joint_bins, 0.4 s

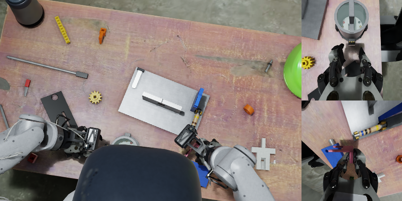R joints -101 -49 68 -122 -66 -20 66, 239 -168 66, 18 30 -94, 85 -53 -1, 10. L joints 88 -34 -49 -100 88 -43 4, 197 171 48, -1 -70 -71, -100 1 1, 42. Camera 181 -15 1303, 15 2 -99, 15 -99 0

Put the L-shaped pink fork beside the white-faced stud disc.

141 119 101 128 117 112 136 0 128 128 128 128 128 128 128 89
